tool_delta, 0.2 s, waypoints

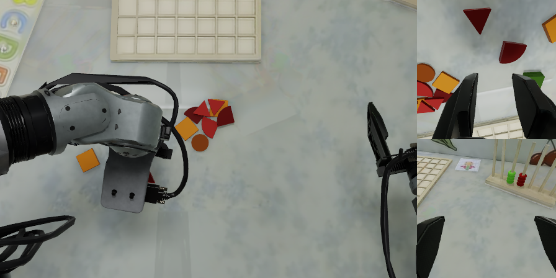R 241 576 117, -16 32 94, 99 1 17, 82. L -96 638 83, -12 99 4, -98 -12 18, 31. Camera 686, 0 99 13, 100 0 0

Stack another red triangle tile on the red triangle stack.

R500500500500500500500 L480481490503501483499
